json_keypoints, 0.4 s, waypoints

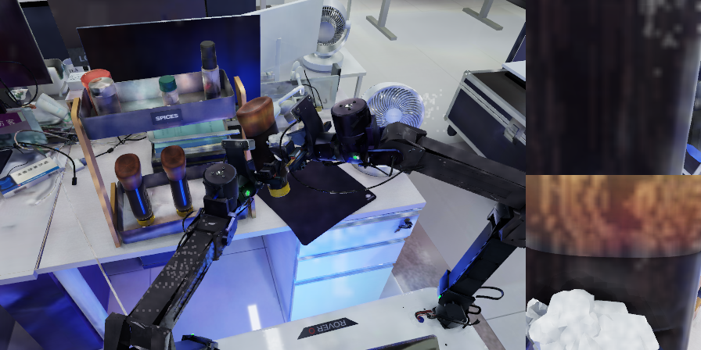R 296 55 382, 68 64 -34, 69 -73 1, 44. L 314 76 323, 71 -70 -2, -65 -67 36, 56. Camera -286 236 867, 71 -17 -69, -24 -97 0
{"right": {"points": [213.7, -22.6, 422.9, 273.8, 77.9, 381.5, 317.9, 31.4, 382.2]}, "left": {"points": [228.5, 160.4, 325.9, 289.2, 50.7, 336.8, 338.5, 101.5, 309.4]}}

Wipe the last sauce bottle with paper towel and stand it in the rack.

{"right": {"points": [213.1, -23.7, 420.1, 289.2, 59.8, 378.2, 302.8, 45.1, 378.5]}, "left": {"points": [227.6, 158.8, 329.6, 298.4, 60.5, 334.9, 322.5, 83.6, 322.5]}}
